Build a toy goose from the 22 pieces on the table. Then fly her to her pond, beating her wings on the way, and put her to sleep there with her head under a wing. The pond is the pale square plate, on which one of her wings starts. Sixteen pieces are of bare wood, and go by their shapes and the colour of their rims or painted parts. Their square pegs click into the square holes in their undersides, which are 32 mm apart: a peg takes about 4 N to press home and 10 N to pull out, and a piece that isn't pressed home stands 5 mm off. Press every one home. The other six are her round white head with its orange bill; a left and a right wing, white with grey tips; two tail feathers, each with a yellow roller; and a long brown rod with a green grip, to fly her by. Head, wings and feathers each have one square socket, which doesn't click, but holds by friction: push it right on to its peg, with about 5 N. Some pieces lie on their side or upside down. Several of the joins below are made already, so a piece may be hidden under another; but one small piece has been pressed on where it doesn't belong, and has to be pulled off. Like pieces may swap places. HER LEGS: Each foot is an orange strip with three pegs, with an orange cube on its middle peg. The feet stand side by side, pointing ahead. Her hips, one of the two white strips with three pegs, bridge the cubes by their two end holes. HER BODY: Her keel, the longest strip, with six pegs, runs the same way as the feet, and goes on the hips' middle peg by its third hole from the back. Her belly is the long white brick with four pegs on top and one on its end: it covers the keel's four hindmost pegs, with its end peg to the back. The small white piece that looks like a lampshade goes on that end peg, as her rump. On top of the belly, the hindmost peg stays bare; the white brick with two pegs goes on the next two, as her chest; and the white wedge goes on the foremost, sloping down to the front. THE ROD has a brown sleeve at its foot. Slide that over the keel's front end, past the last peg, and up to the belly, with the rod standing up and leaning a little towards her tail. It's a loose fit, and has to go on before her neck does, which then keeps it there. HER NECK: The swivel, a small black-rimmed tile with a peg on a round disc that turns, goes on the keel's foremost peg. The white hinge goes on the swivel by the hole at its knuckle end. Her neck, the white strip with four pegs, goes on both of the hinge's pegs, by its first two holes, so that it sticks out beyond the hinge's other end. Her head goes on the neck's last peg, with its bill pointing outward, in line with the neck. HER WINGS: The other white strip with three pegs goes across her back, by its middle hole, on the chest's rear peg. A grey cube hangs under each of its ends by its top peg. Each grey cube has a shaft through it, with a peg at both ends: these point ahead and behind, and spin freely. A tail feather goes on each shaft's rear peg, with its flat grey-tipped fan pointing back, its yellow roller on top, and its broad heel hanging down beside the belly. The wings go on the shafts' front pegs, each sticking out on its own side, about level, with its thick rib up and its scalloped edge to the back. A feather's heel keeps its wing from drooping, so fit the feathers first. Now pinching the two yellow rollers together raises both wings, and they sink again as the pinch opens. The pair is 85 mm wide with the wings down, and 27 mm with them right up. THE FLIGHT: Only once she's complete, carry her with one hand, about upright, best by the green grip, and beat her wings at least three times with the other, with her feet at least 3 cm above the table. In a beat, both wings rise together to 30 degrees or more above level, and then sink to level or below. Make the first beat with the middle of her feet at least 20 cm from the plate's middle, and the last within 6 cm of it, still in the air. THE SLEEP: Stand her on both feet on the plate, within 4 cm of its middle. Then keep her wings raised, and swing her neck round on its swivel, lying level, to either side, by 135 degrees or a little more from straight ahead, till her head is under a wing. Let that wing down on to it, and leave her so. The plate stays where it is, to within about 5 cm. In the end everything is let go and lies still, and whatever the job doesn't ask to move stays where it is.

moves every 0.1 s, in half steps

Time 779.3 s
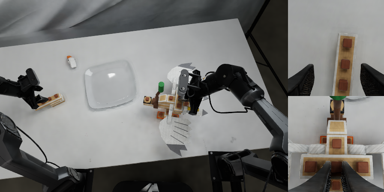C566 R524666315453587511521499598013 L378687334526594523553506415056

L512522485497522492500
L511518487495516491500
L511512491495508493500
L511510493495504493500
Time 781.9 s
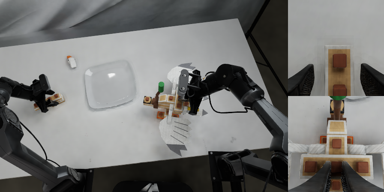C566 R524666315453587511521499598013 L384700335533593518545501411056

L506512501
L506510499
L506508499
L506508499498500500460
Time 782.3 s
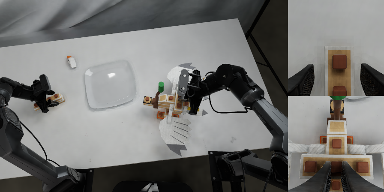C566 R524666315453587511521499598013 L384701335533593518545501411049

L506506501498500500460
L504506500498500500460
L502504500500502502470
L502504500500500500470
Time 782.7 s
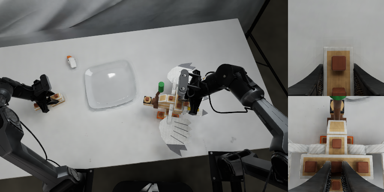C566 R524666315453587511521499598013 L384701335533593518545501411031

L502504500500500500470
L504504498
L504502498
L504502498
L504502498
L504502498
L504502498
L504502498
L504502498
R498492498 L500482498
R494484495498498500490 L496460498500498500490
R480484498500490500490 L520446504500502502490
R468484499500484502490 L542432506500506502490
R468486499502486504490 L539436508502506502490
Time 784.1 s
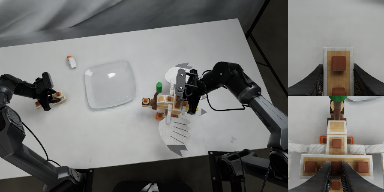C566 R522666315453588508516500599013 L389696336534593516544500410031

R460486500504482504490 L550444507502508502490
R448486498503478506490 L558450506502508502490
R444486498503476506490 L562454505502508502490
R444488498503478506490 L570456501502508500490
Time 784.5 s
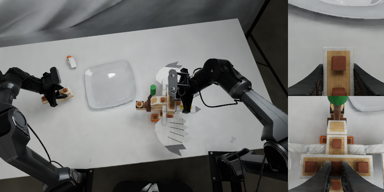C566 R515666315452588502505500600013 L400691338534593515539501408031

R446486498503478506490 L573458498500508500490
R450486497503480508490 L569458497502508500490
R464488496501486506490 L571458496502508500490
R478490496501494506490 L573456494502510500490
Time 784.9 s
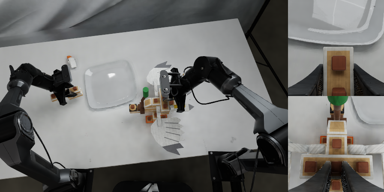C566 R510666314452587498495499600013 L413687337534593513533500406031

R488490497 L569458493502508500490
R492492497 L571458492502508500490
R492494497 L574458488500508500490
R492496497 L570458489500508500490
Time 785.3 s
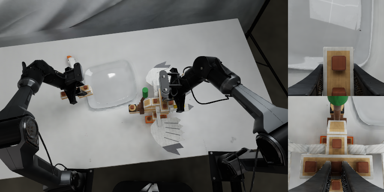C566 R509666314451587498494499600013 L426683337535593510528500404031

R492500497 L570458485500508500490
R492504497 L570458481502508500490
R494504497 L564460481502508500490
R494504497 L565460479502508500490
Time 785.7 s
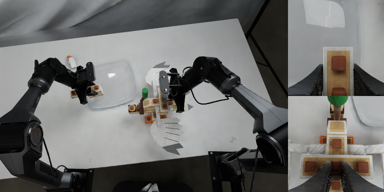C566 R509666314451587498494499600013 L439680334536593508522500402031

R494504497 L567458479502508500490
R496504498 L564460481502508500490
R496504498 L565460477502510500490
R496504498 L567458475502510500490
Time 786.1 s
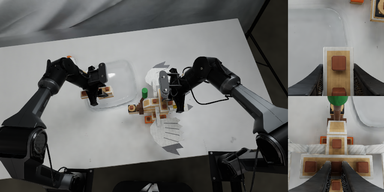C566 R509666314450587498494499600013 L452676330537593505516499401031

R496504498 L563456477504508500490
L561456476504508500490
L552456479504506500490
L546456483506506501490
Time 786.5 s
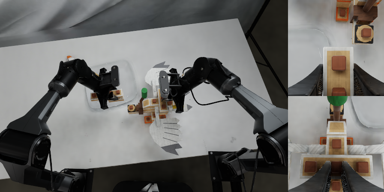C566 R508666314449586498495499600013 L463674325537593502511498401031

L536458488506504499490
L521464496506502499490
L516474502
L515480506
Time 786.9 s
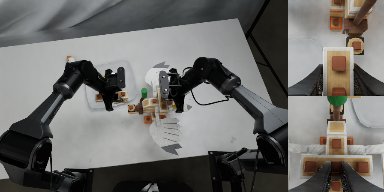C566 R508666314449586498495499600013 L468672323537593501509498400031

L515484508
L513486511506498499490
L511488513
L510492515
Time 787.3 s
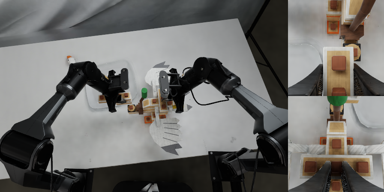C566 R508666314449586498495499600013 L471673322537593501508498400031

L510494515
L508492515
L503490512
L499488512
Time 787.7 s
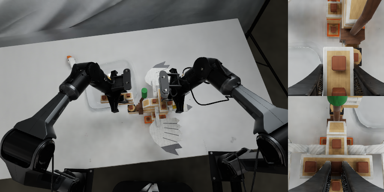C566 R508666314449586498495499600013 L473674322537593501508498400031

L497488514
L497488512
L497488512
L497488512
L497488512
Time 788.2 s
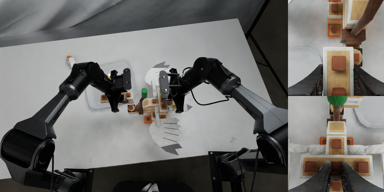C566 R508666314449586498495499600013 L473673323537593502508499400031

L497490508
L497494506
L498496502
L498496502
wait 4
L502498484
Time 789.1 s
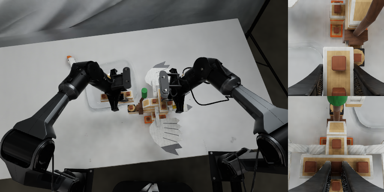C566 R508666314449586498495499600013 L472672323537593503509500400031

L501498472502502502490
L501502470
L502508466
L504510466
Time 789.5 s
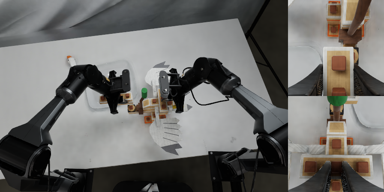C566 R508666314449586498495499600013 L472671320537593505509502400031

L503508470
L505510472
L503510474498504502490
L502510478
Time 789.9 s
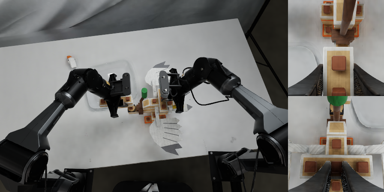C566 R508666314449586498495499600013 L473671317537593505509502400031

L504514484
L503518488
L503520490
L503518490
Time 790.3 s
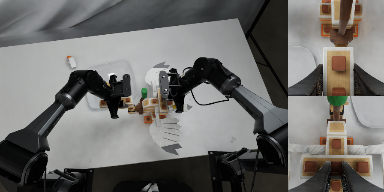C566 R508666314449586498495499600013 L473672317537593505509502400031

L503516490
L503516490
L503516488
L503514488
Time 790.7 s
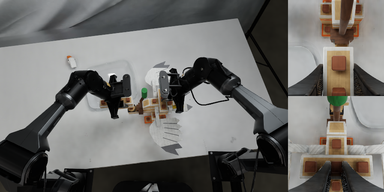C566 R508666314449586498495499600013 L473672317536593505509502400031

L503514488
L503510492
L500508496
L500506498
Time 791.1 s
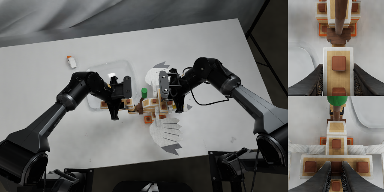C566 R508666314449586498495499600013 L473673316536593504507502400031

L500504498
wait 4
L502500498
L504498496498500498490
L504498496
L504500498
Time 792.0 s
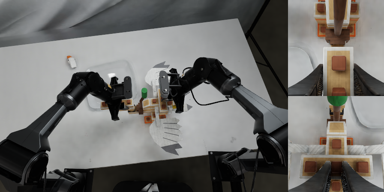C566 R508666314449586499495499600013 L473673315537593504507501400031

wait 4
L500502498
L498504498
L498504500
L498504502
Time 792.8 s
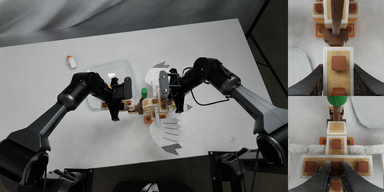C566 R508666314449586499495499600013 L473674315537593503507500400031

L498504502
L498506502
L500508502
L500512502
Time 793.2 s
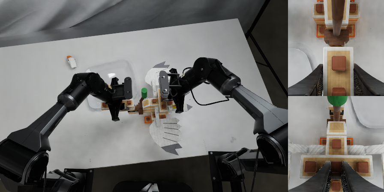C566 R508666314449586499495499600013 L474675315537593503507501400031

L500510500
L498508500
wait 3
R504508498498498498490 L500504500
R506512497498498496490 L500506500
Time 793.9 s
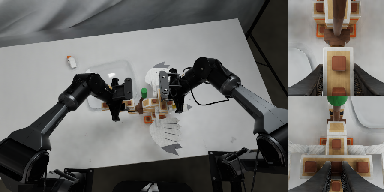C566 R508666314449586499495499600013 L474676315537593503507501400031

R509518495497498494490 L496514498498502502490
R511522493495498491490 L492520495498502504490
R513524491495498491490 L492522495495502506490
R513528491493498491490 L489526493493500505490
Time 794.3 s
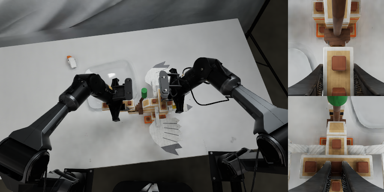C566 R508666314449586499495499600013 L474676315537593503507501400031

R515530490493496489490 L487528489493502507490
R517534490493496489490 L485530486491502509490
R517534488491496489490 L485530486491502509490
R517534488491496489490 L483530486491502509490
R517534488493496489490 L482534484491504511490
R517534488493496489490 L482534484489504511490
R517534488491496489490 L484532484489502509490
R517534488491496489490 L484532484491502509490
R517534488493496489490 L483532486491502509490
R517534488493496489490 L483532486491502509490
R517534488491496489490 L484532484489502509490
R517534490493496489490 L482532484489502511490
R517534488493496489490 L482532484489502511490
R517534488491496489490 L483532486491502509490
R509512495496498496490 L493514493496502504490
R498492502502500502490 L502496502500500498490
R498494502 L500498500500500500522
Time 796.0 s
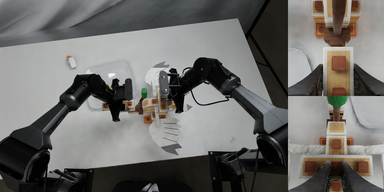C566 R508666314449586499495499600013 L474677315537593503507501400033

L498500498500500500522
L498500498498500500518
hold
hold
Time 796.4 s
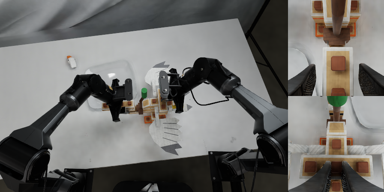C566 R508666314449586499495499600013 L474677315537593503506501400052

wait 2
L486474500
L474446501500498502500
L474444501
L467430511506490501500
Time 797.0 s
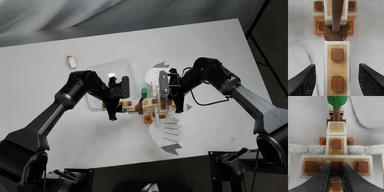C566 R508666314449586499495499600013 L471672315537593502507499400052

L460426520508482499500
L468440519508484501500
L468458533508474499500
L467472547506464499500
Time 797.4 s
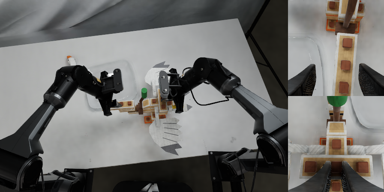C566 R508666314449586499495499600013 L466665318537593507518500402052

L464474558506454497500
L459472566509450495500
L458472570509448495500
L456472570509448495500
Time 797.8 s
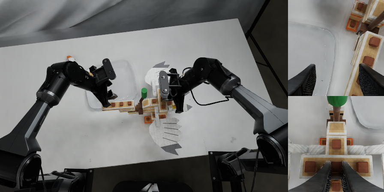C566 R508666314449586499495498600013 L460662326537591518543500410052

L452472569509448493500
L450474569509448493500
L448478569509448493500
L446478569509450491500
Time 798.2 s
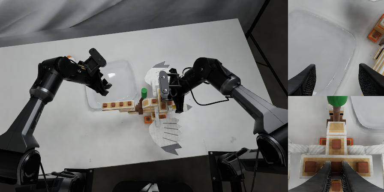C566 R508666314449586499495498600013 L453659335534589529566499425052

L444482570507450491500
L442484572507450491500
L440488572505448490500
L438492572505448490500
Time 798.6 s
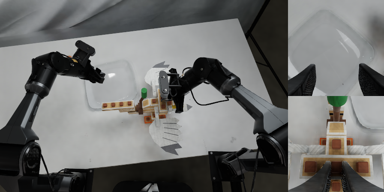C566 R508666314449586499495498600013 L444659344530587538584495445052

L434496571505450490500
L432500573505450488500
L430506573503450488500
L428510573503450488500
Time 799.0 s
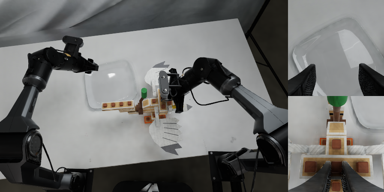C566 R508666314449586499495498600013 L434661354525586544595488470052

L448504553505466494500
L448508551505468494500
L442512554503464492500
L449508549503470494500
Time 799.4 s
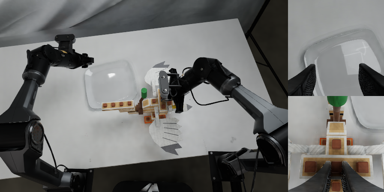C566 R508666314449586499495498600013 L427665361521586547598483488052

L443516548503466494500
L438520550503466494500
L445518546503468494500
L439522548503466494500
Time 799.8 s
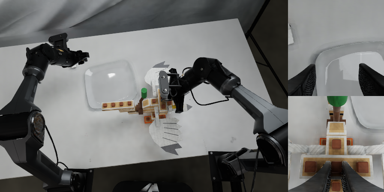C566 R508666314449586499495498600013 L419671366517586548597478506052

L435526547503466492500
L439524544505468494500
L435528543503468494500
L433530543503466492500
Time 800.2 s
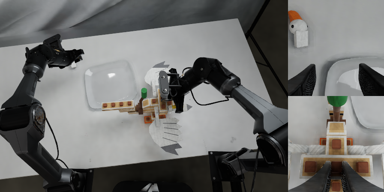C566 R508666314449586499495498600013 L411678372513587548593473523052

L437526540505468494500
L438526536505468494500
L440524532504472496500
L444520530504474496500
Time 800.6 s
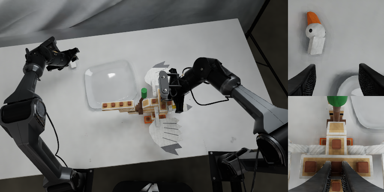C566 R508666314449586499495498600013 L403686375509587548587469539052

L451514527504478498500
L463504522506484501500
L470500521506488503500
L472498519506490503500
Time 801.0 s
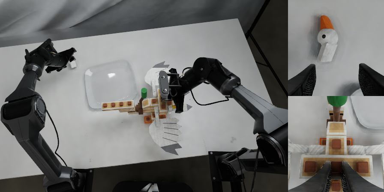C566 R508666314449586499495498600013 L398690377507587548582467546052

L472498519506490503500
L472498517506490503500
L472496517506490503500
L474496517508492503500
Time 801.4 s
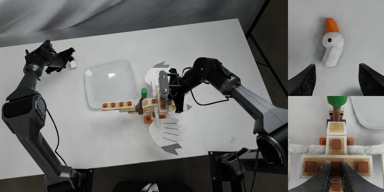C566 R508666314449586499495498600013 L396692378506587548580467550052

L474496517508492503500
L476494516506494503500
L483490512506494503500
L487486513506496503500
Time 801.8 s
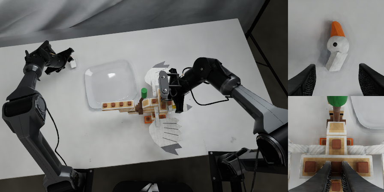C566 R508666314449586499495498600013 L394693378505587549578466552052

L489484511506498505500
L489484511506498505500
L489484511506498505500
L491486509506498505500
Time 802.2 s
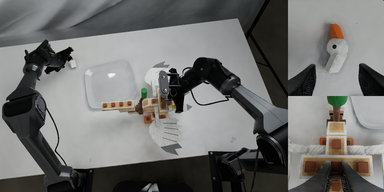C566 R508666314449586499495498600013 L394692379505587550578466552052

L493490505
L496492504
L498494502
L500496500
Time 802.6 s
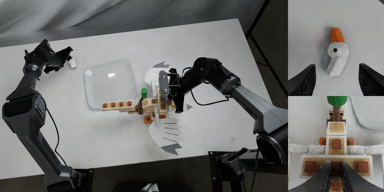C566 R508666314449586499495498600013 L393692380503586550578467552052

L500496500
L500496500
hold
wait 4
L505518513502506502500
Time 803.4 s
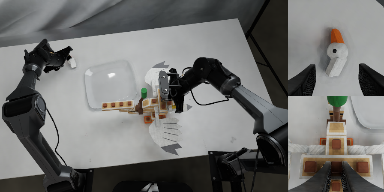C566 R508666314449586499495498600013 L393691380503586551578466552052

L507534527502508504500
L505534525502508504500
L507542525500506502500
L510542523
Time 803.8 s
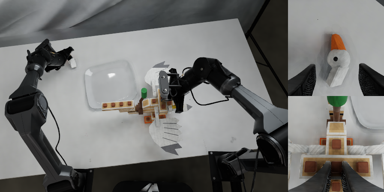C566 R508666314449586499495498600013 L392695383502585552580468550052

L511540525500504502500
L512532517
L510530515
L509528513
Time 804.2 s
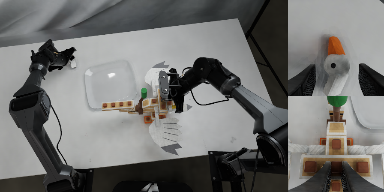C566 R508666314449586499495498600013 L393699386502585553581468549052

L507528513
L509528513
L509528513
L509528513
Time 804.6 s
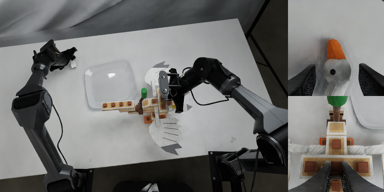C566 R508666314449586499495498600013 L393701388502585553581468549052

L509524509
L508520505
L508516503
L508514503
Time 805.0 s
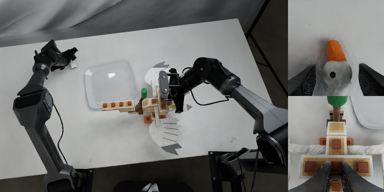C566 R508666314449586499495498600013 L393703388502585553581468549052

L508514503
L508514503498502498460
L506512501498500498460
L504508500500500500463
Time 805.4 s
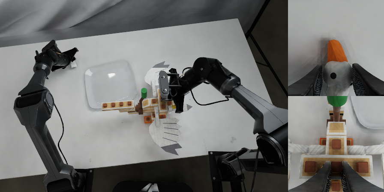C566 R508666314449586499495499600013 L393704389502585553581468548035

L504506498500500500466
L504506498498500500466
L502506496498500500466
L500506496
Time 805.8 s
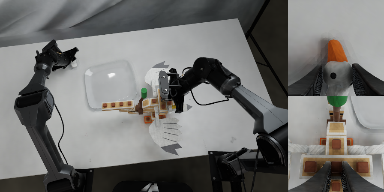C566 R508666314449586499495499600013 L394703389502585553581468548035

L500506496
L500504496
L500504496
L500504496
L500504496
L500504496
L500504496
L500504496
L500504496
L500504496
L500504498
L502504498
L502502498
L502502498
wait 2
L503490494
L503480490
L507480473500504500490
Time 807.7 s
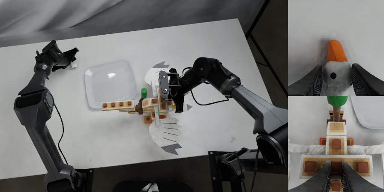C566 R508666314449586499495499600013 L394704388502585552581468549035

L508482459500506498490
L512482441502510500490
L513482433506510499490
L508482449506506499490
